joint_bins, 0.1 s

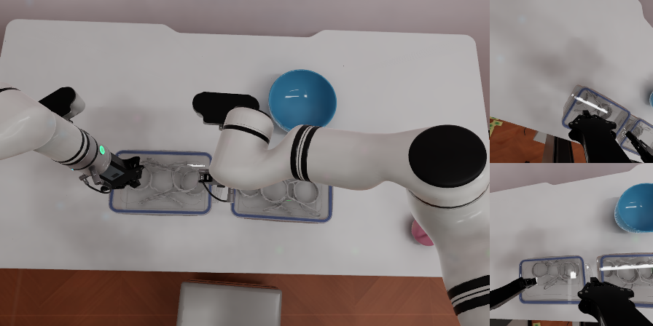R joints 82 108 20 59 83 -55 -106, 316 18 89, 5 11 -99, -2 -99 -11, 0. L joints -42 -87 -46 -70 -77 67 118, 315 190 78, -5 -22 -97, 50 -85 17, 0. Camera 160 -8 846, 25 -2 -97, 2 -100 3

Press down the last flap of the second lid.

128 133 128 121 128 129 126 0 128 128 128 128 128 128 128 0
